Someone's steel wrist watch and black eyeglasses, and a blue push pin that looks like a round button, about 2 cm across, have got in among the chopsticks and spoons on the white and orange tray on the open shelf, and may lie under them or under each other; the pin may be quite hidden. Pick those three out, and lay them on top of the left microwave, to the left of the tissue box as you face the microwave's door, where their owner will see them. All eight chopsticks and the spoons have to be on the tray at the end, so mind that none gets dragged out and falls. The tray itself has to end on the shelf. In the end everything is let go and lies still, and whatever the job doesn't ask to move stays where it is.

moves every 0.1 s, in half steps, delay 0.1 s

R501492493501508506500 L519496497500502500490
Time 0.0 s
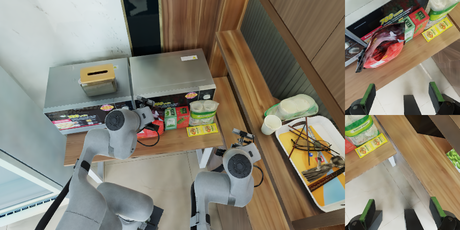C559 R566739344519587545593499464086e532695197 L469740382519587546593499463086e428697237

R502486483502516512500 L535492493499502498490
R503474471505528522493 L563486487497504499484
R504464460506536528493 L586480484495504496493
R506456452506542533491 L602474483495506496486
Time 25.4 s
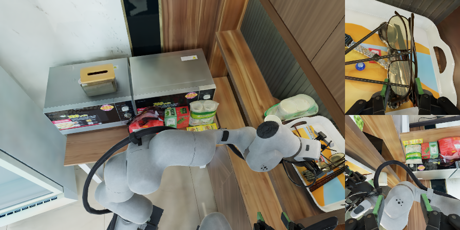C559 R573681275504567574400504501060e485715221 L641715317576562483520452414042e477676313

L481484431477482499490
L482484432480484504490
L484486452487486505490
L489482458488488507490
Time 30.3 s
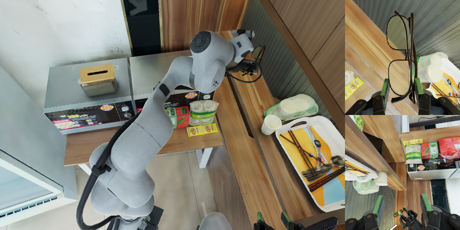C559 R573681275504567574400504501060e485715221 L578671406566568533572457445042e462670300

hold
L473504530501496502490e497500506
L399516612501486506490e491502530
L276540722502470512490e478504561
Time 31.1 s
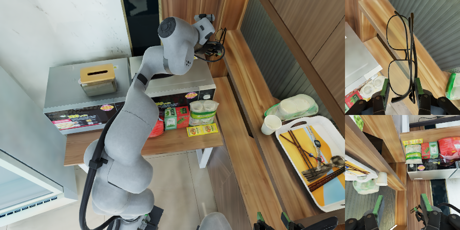C559 R573681275504567574400504501060e485715221 L529680449553571547584463462042e456670310

L239558636493476517490e465512566
L084592654488464524490e435520582
L199570598490476519490e450518565
L291548563490484515490e463514549
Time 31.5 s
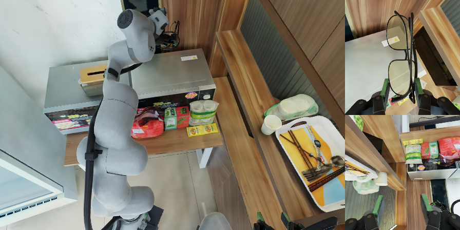C559 R573681275504567574400504501060e485715221 L484690467540575552592468476042e450672317

L150584553485472519490e432524561
L237564533486480516490e447520549
L305548520489486513490e459516538
L186582492483478516490e434526546
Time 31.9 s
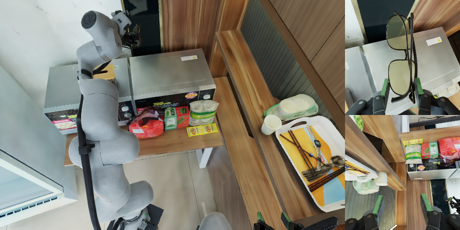C559 R573681275504567574400504501060e485715221 L441700473528580554596474489042e443674323

L267564487485484515490e449520536
L124604439476472519490e417530539
L225578446481480515490e435526532
L175596403476476515490e420532529
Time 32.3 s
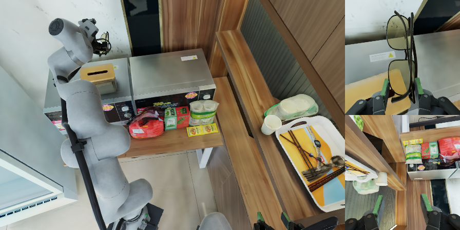C559 R573681275504567574400504501060e485715221 L395712468515585551598480504042e434676326

L291566430481486510490e445524524
L283570406478484509490e441526520
L333554419481488508490e453524518
L390536442485494506490e465518516
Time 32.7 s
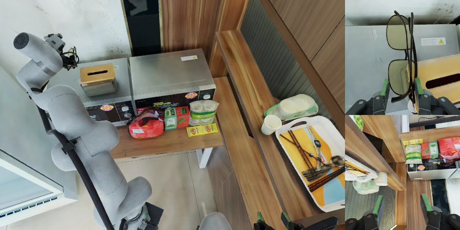C559 R573681275504567574400504501060e485715221 L359723454506588546598485515042e426679327

L446520470488498504490
L490506494490502503490
L506500503492504502490
L507500501492504502490
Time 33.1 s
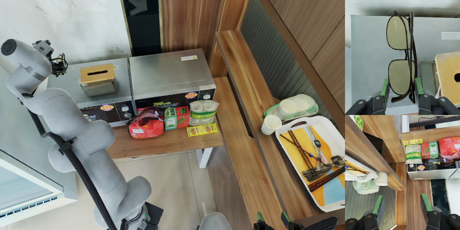C559 R573681275504567574400504501060e485715221 L352725450505589545598486517042e423680328

L504504500492502502490
L500504500492502502490
L498504501
hold
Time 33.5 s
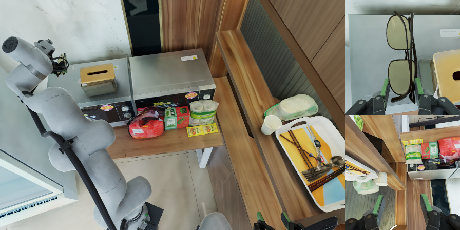C559 R573681275504567574400504501060e485715221 L353725450505591542598488515042e423680329

hold
hold
hold
hold
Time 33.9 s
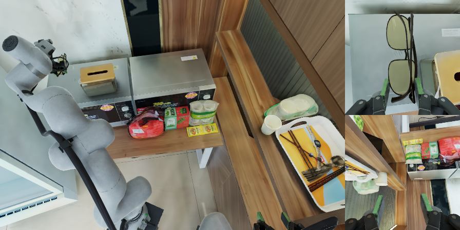C559 R573681275504567574400504501060e485715221 L352725451505591542598488516042e422681330

hold
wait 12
R511502512496500500500 L497516499499500503490
R523504526490498498500 L494534501498500505490
R540508547482500496500 L488558502497502508490
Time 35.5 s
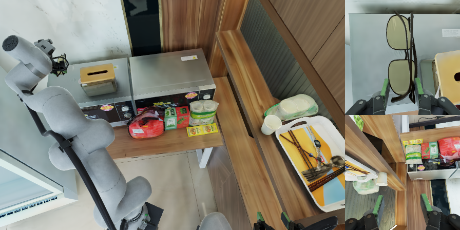C559 R573682276503568573400504501060e485714222 L352726450504591541598488516042e422681330

R557510560478500493500 L483576507498504513490
R569510570477500490494 L480590509497504515490
R574512572476500488494 L476596510498506517490
R574514572474500484494 L480596513498508517490
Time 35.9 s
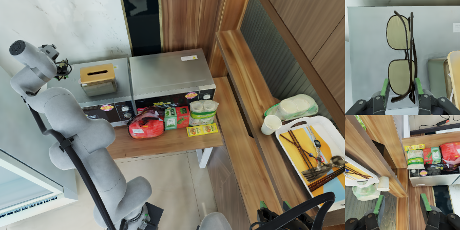C559 R579684286504575566400505501054e487708225 L350737450499593538598494516042e423681330

R573514570474500484500 L481596515498508517490
R568514568475502482500 L485588515499506514490
R564514570475504479500 L488584515500506513490
R558514571474504477500 L491572514500506509490
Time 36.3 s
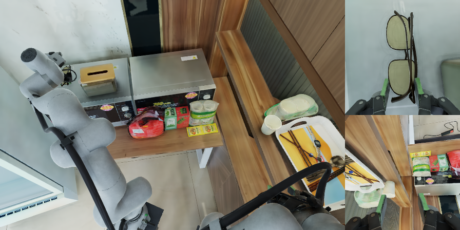C559 R588686298508582557400509501052e491701229 L349750452494593536599500515042e422682332

R552516572476506476500 L490562512501504506490
R552516572476508476500 L491548509503504505490
R552516572478510475500 L489538510503504505490
R559518568481510476500 L491526509503504505490
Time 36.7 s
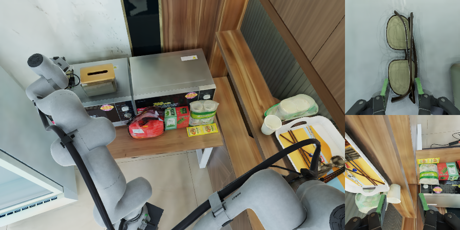C559 R594690312517586547402519501052e493696235 L348758452494593535599501515042e422683334

R563518564483510477500 L493516508503504505490
R575520556488508477500 L493510508503504505490
R581522550488508477500 L492510506502504504490
R585528546490506476500 L492510506502504504516
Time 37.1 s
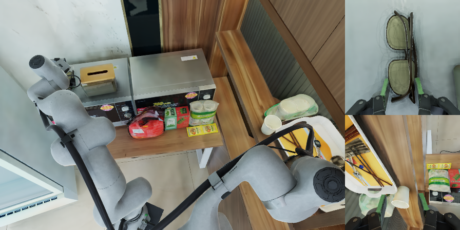C559 R602692321524587542403526502052e495693240 L348759453493593535599502514042e422683334

R584532544489506474500 L492512506502504504516
R586534538489504474500 L494512506504502503516
R586534534490502473500 L497510506504502503511
R589532528493498474500 L496494502
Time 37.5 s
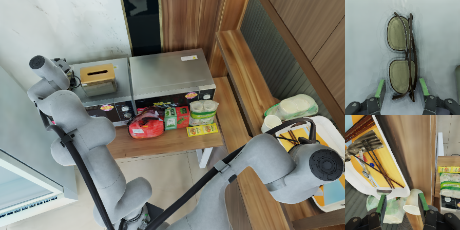C559 R613697328532587539406533504052e498688245 L348760453493593536599503514058e422683334

R592532524495496473500 L499476498
R594532523495496473500 L500450491
R591532527495496473500 L503426485
R585528528494496476500 L507408474500504500492
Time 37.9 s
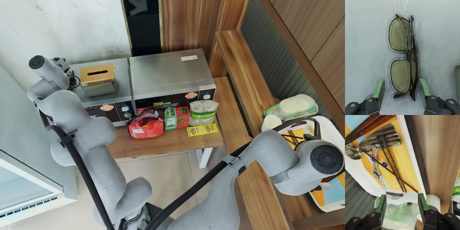C559 R626702333539584539409541503052e503685248 L347756453492593537599503514058e423682332

R578524529493496479500 L509400466499504498492
R564516523494498480500 L507416467497502499493
R561508522493498483500 L506418465497502499495
R561502522493498483500 L507420462497502499495
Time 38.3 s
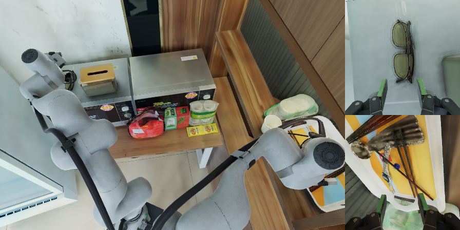C559 R636706338542582539411545503052e508681252 L349742448491593537599504514049e425679328

R560496523493496483500 L507420462499502498495
R561492526494496485500 L506418460499502498495
R559488526493496488500 L506422460499502498495
R553486524494496489500 L505430466499502498495
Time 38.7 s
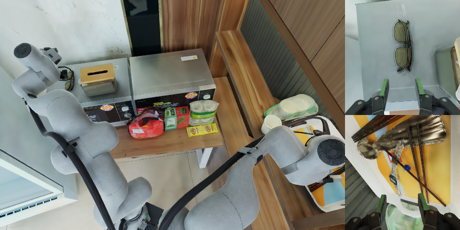C559 R643708341544581538412546503052e513678255 L349731443492593537599504514040e428677324

R548484522494496489500 L505440470
R536484517494496489500 L503460480
R531484515495496487500 L503468485
R525484514495496487500 L502474487
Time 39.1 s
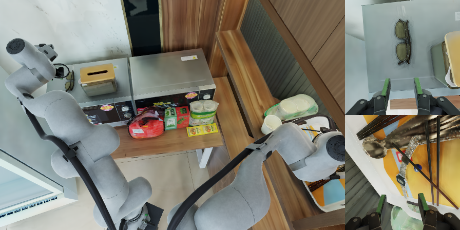C559 R649708343543582538411546503052e519675257 L350723439492592537599503514039e429675321

R522484511495496487500 L501474488
R519486510493496488500 L501474488
R519486510493496488500 L501474488
R519486510493498488500 L501476488
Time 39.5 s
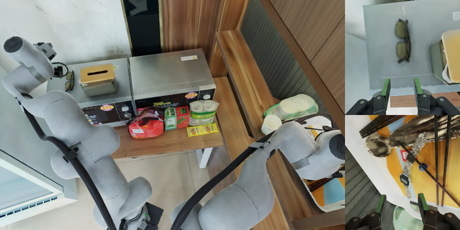C559 R651708344544582538411546502052e521674258 L350720438492592537599503514039e430675321

R519484510495498487500 L501476488
R518484509495498487500 L502480490
R513484507496498488500 L501484493
R509484504494498489500 L500490496
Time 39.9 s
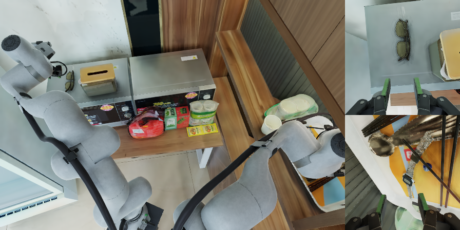C559 R652708345544581538412547502052e523674258 L351718437492592537599503514039e430675320

R506484503494498489500 L498492496
R505484504494498489500 L498494496
R504486503494498489500 L498494496
R502488504497498490500 L499496498
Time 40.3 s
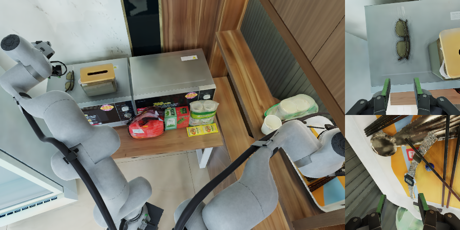C559 R653707345545581537412548501052e523673259 L351717436492593537599503514039e430675320

R501492502498498492500
R499496498
R498498496 L500502504
R497500495 L500502504
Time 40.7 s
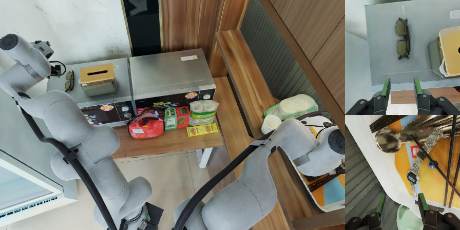C559 R654706346547580537414551500052e523674259 L351717436492593537599503513039e430675320

R497502495 L500502504
R497504495 L497502504
R498504496 L497502504
R498506496
